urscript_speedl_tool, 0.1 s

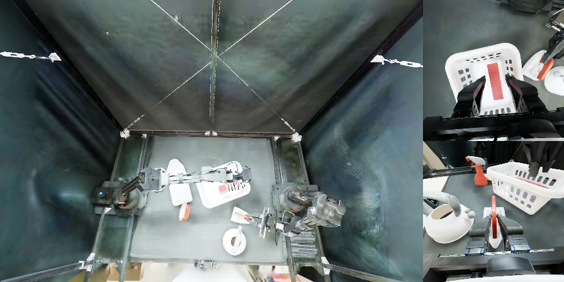R 212 1080 72, -91 28 29, 30 0 95, 10. L 145 1018 242, 37 92 8, 19 1 -98, 47. Camera 1146, 2 90 44, 100 -2 0

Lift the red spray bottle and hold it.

speedl(in_tool([0.168, -0.004, -0.017, -0.47, 0.18, 0.55]), a=5) # right
rq_move(255) # right
speedl(in_tool([-0.207, 0.115, -0.111, -0.19, -0.43, 1.59]), a=5) # left
rq_move(61) # left
